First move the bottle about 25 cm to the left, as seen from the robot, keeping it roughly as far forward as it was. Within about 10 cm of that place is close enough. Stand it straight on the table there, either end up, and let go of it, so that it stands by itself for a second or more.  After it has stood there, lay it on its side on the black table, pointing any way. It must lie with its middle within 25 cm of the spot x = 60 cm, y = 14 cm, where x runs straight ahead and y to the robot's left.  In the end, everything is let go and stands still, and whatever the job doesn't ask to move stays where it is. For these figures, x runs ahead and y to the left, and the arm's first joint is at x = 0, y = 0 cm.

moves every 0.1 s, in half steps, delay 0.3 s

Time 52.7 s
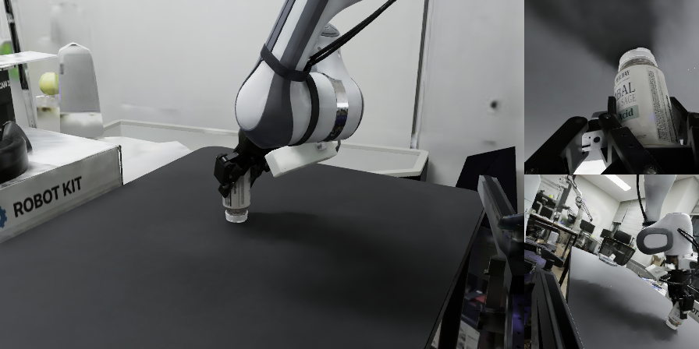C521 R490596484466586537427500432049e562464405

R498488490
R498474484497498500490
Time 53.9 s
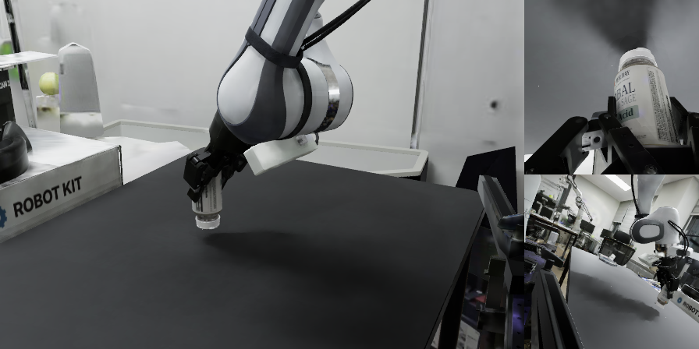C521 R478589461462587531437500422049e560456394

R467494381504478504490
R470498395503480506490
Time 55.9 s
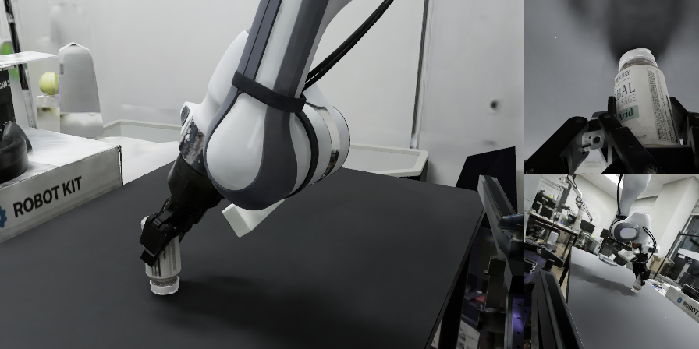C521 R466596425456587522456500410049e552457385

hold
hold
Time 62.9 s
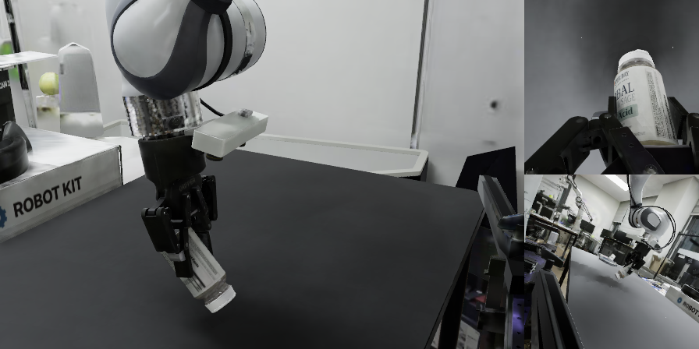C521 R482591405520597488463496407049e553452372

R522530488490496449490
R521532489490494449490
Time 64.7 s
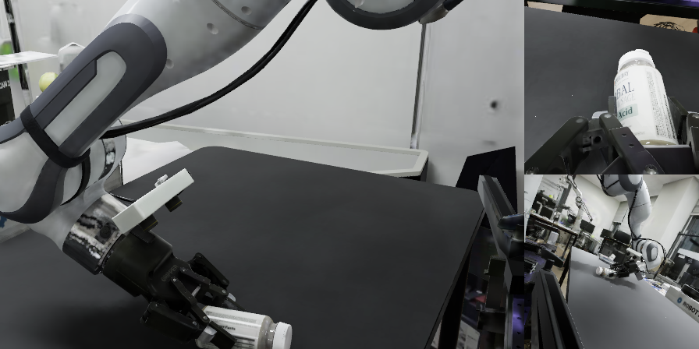C521 R496603389582550472470496405049e528498377

R501510523510502498490
R501510523508502500490
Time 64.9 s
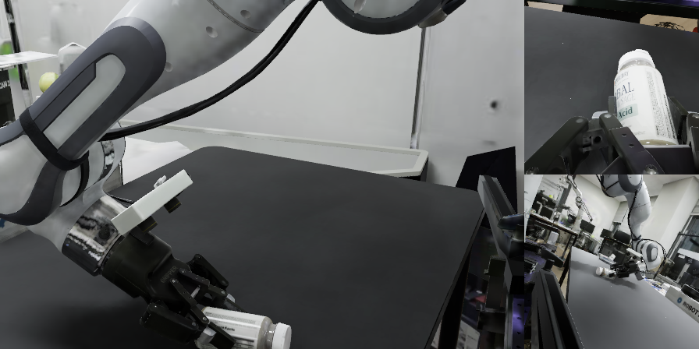C521 R496603389582549473470496405049e528499377

R502510521508502500490
R502510521508502500490
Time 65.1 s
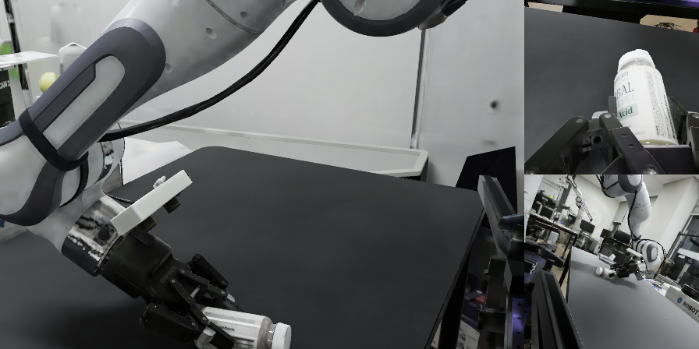C521 R496603389583549473470496405049e528499377

R501510520507502498490
R500510514
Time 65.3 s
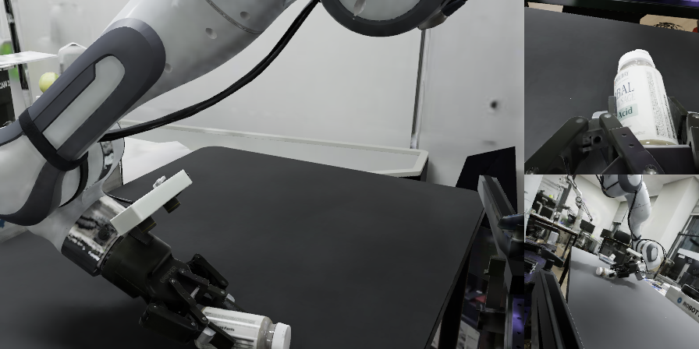C521 R496603389583549473470497405049e528499377

R499510510
R499510504
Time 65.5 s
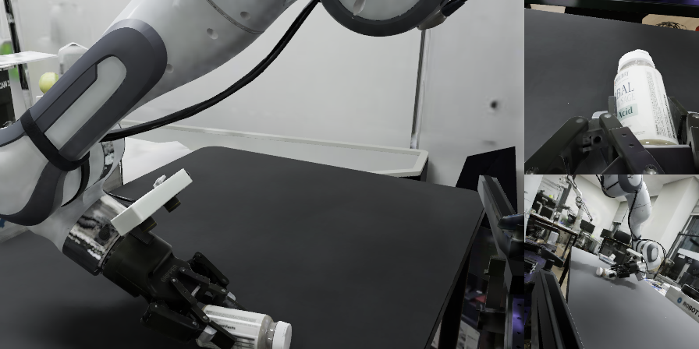C521 R496603390583549473470499405049e528499377

R500510503
R500510500
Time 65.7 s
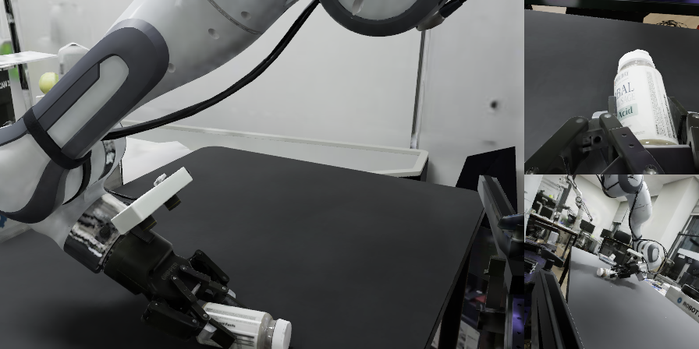C521 R496603391583549473469500405049e528499378

R500510500
R500504500501498501540
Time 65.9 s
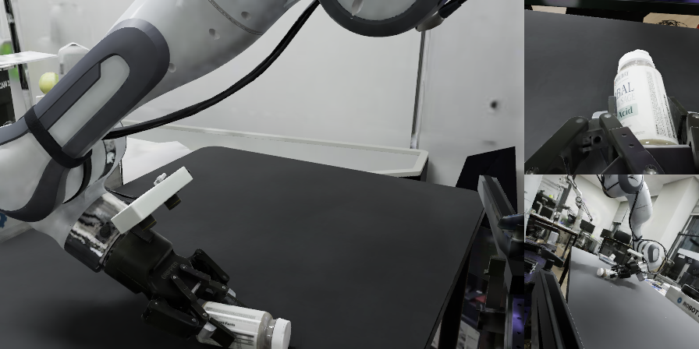C521 R496603392583549473469500405049e528500379

R500498500500498503540
R500498500500498503540
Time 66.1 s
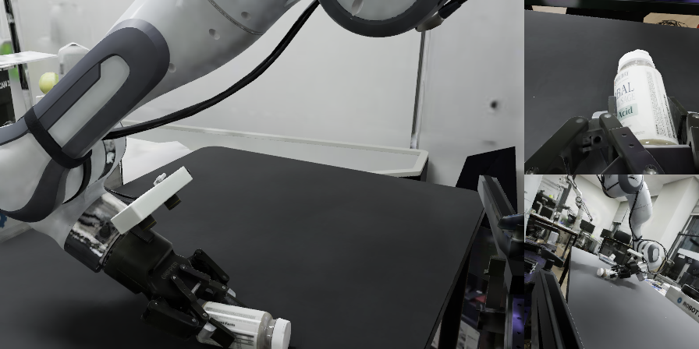C521 R496603392583549473469500405049e528500379

R501496499499498501532
R500488497499500501523
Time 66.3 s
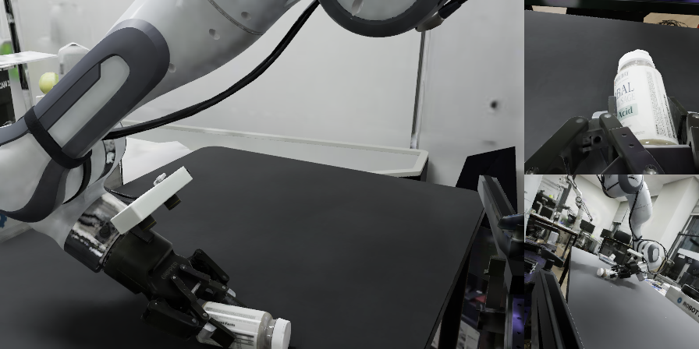C521 R496604392583549473469500405052e528500379

R497484497499500501515
R493464499499500501506
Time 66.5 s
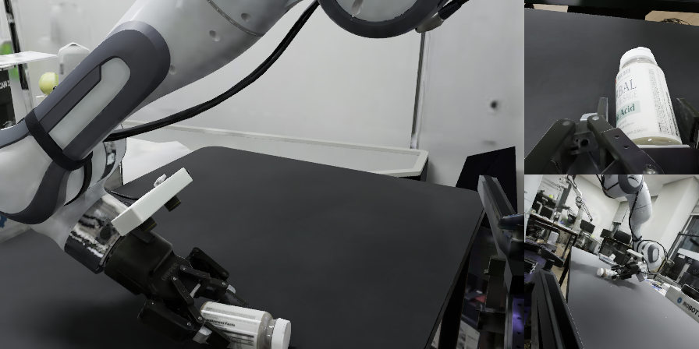C521 R496604392583550474470501405069e528500379

R487444499
R482408499
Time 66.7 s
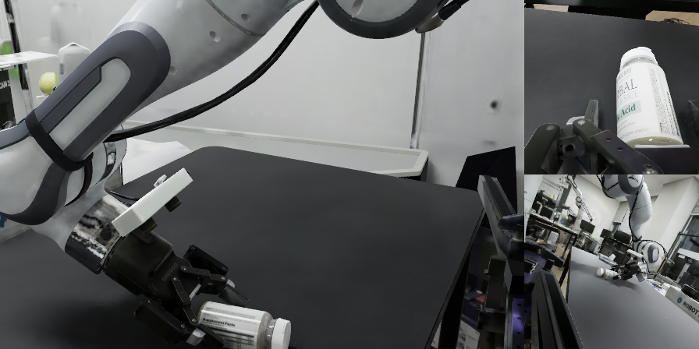C521 R496604392583550474470501405085e528500379

R477378501
R479370499
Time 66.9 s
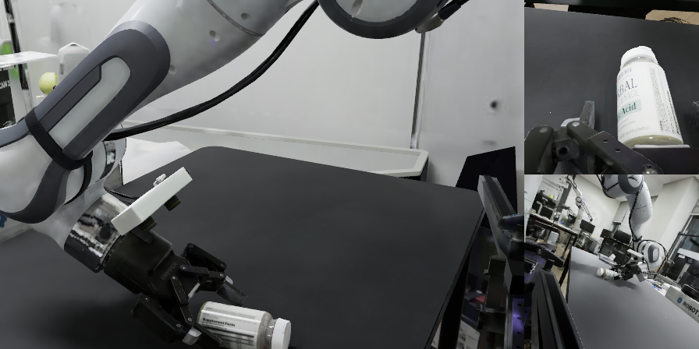C521 R495604393582550474470501405088e528500379

R482374499
R490402496
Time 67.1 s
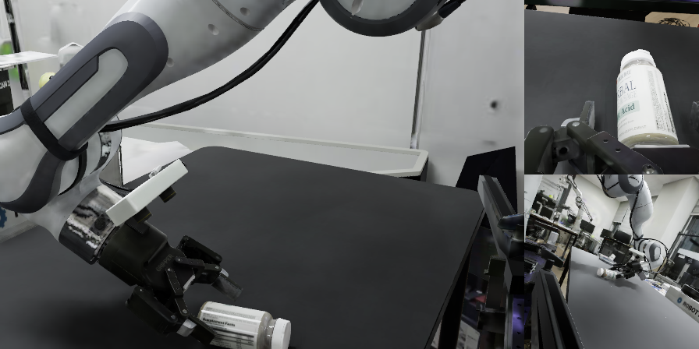C521 R494600393582550474470501405088e529499379

R497426494
R504452493
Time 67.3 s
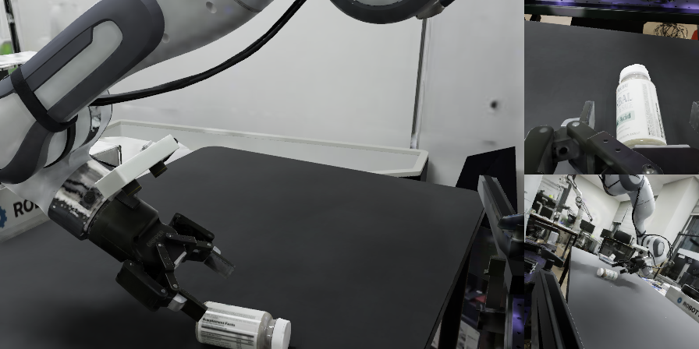C521 R492594394582551474470501405088e529497379

R507466490
R508472488
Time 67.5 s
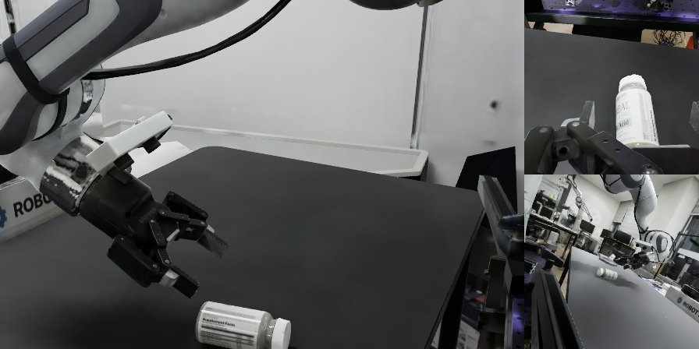C521 R490586395582551474470501405088e530494379

R508472488
R508474488
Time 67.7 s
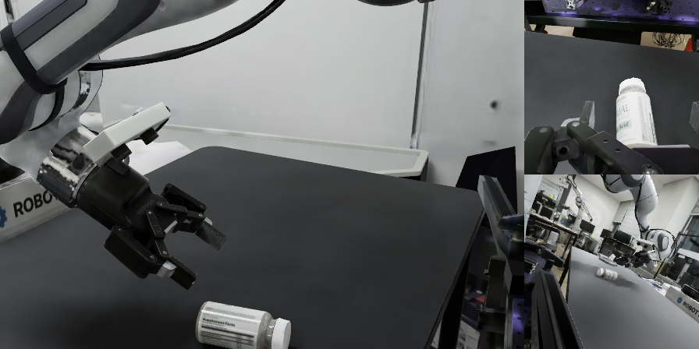C521 R489584395582551474469501405088e530494379

R508474488
R507476490
R504480493
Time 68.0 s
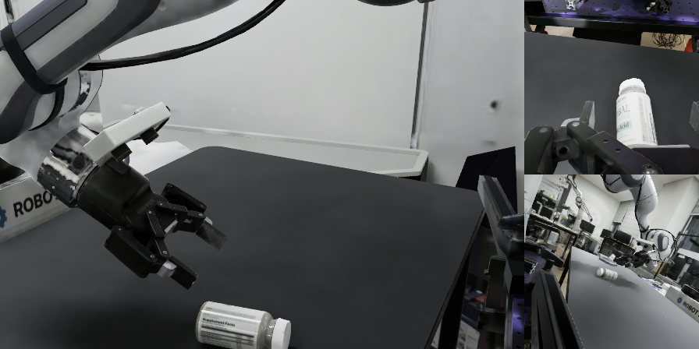C521 R489584395582551474469501405088e530494379

R504486493
R505494494
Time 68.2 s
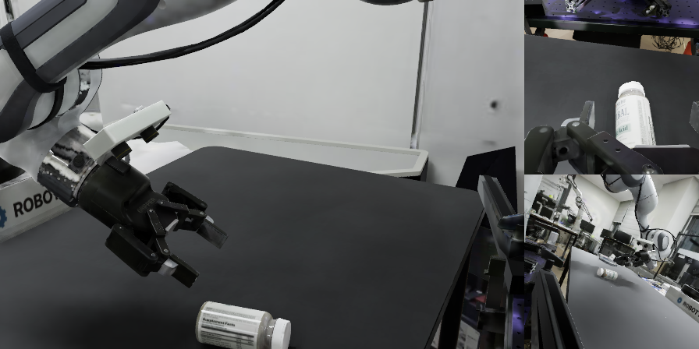C521 R490583394582550474470501405088e530494379

R507500496
R506504497
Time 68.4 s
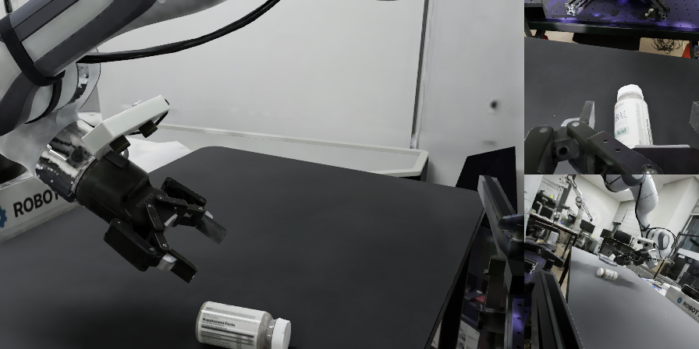C521 R490581394582550474470500405088e530493379

R501504499
R497504500
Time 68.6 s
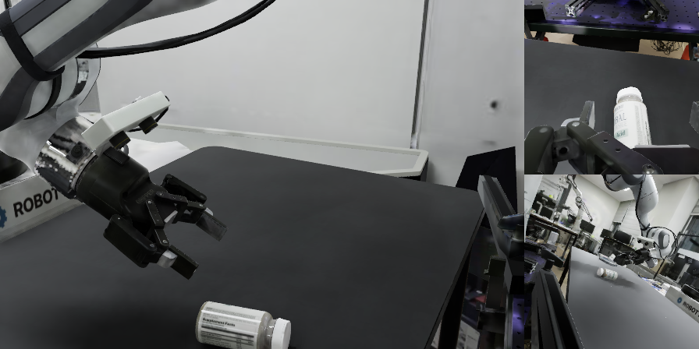C521 R490580394583550474470500405088e530492379

R496504502
R496504502
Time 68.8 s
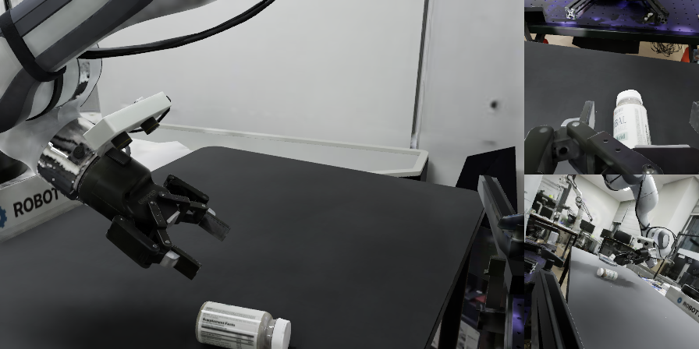C521 R491580393583549474470500405088e530491379

R496504502
R496504502
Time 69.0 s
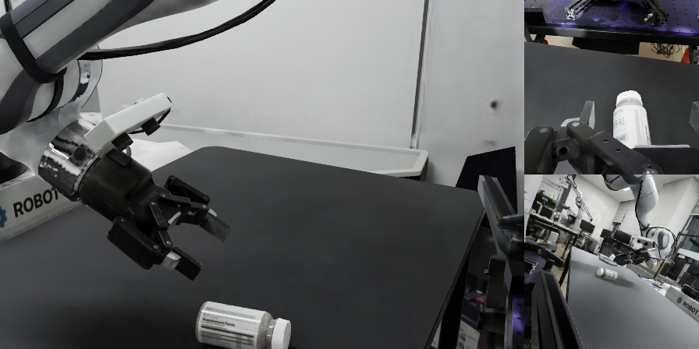C521 R491580393583549474470500405088e530491378

R496504502
hold
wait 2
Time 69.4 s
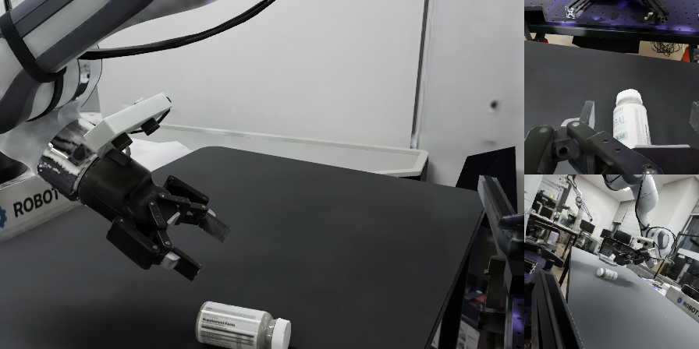C521 R491580393583550474470500405088e530491378

hold
hold
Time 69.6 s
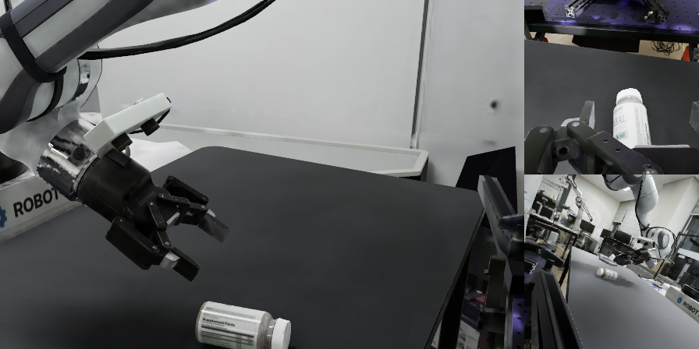C521 R490581393583550474470500405088e530491378

hold
hold
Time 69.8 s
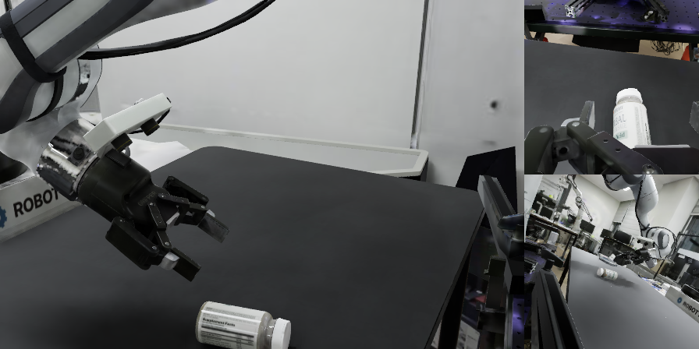C521 R490581393583550474470500405088e530491378

hold
hold
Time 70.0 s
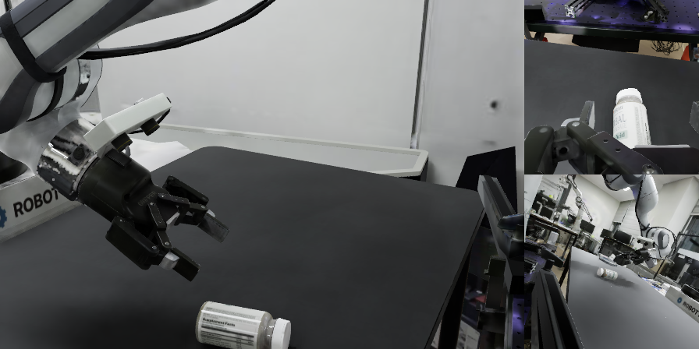C521 R490581393583550474470500405088e530491379

hold
hold
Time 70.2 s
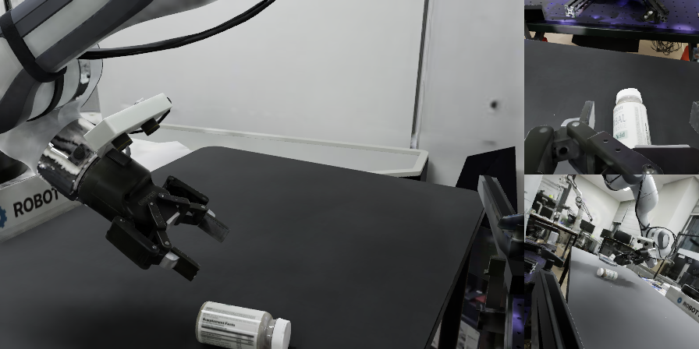C521 R490581393582550474470500405088e530491378

hold
hold
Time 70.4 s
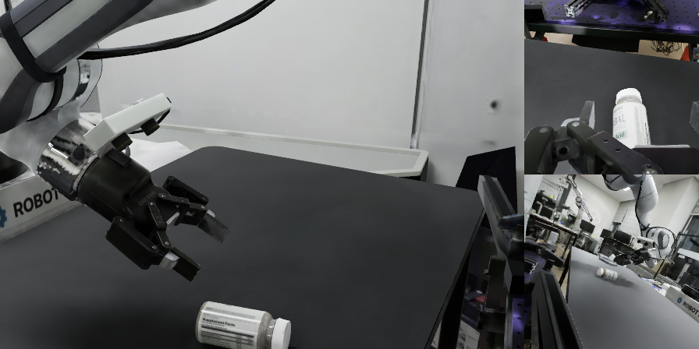C521 R490581393582550474470500405088e530491378

done
